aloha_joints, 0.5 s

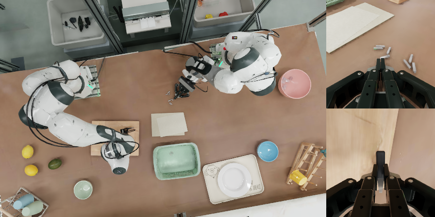R joints 19 24 9 -121 15 114 110, 345 -260 65, -57 4 -82, -82 2 58, 12. L joints -15 35 -46 -162 165 108 -155, 181 111 14, 52 -70 -49, -80 -60 -1, 4. Camera 344 -4 1380, -7 1 -100, 18 98 0
[-0.268, 0.609, -0.794, -2.826, 2.881, 1.889, -2.710, 0.05, 0.337, 0.414, 0.157, -2.115, 0.267, 1.982, 1.919, 0.14]

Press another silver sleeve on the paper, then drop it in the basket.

[-0.149, 0.559, -0.942, -2.825, 2.746, 2.006, -2.668, 0.00, 0.337, 0.414, 0.157, -2.115, 0.267, 1.982, 1.919, 0.00]
